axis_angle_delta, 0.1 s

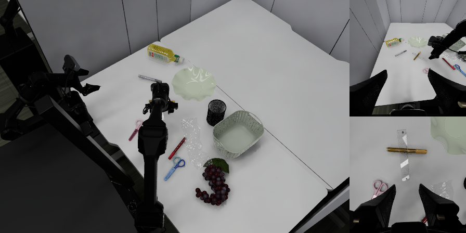R 319 110 77, 13 23 -97, 85 -53 -1, 56. L 96 309 257, 85 -2 -53, 0 -100 3, 100. Camera -105 -611 1259, 32 46 -83, 82 -57 0

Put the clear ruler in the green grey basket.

right position: 1.5 3.1 -1.2; rotation: 0.74 -0.52 0.42 4.0; gripper: 5.6
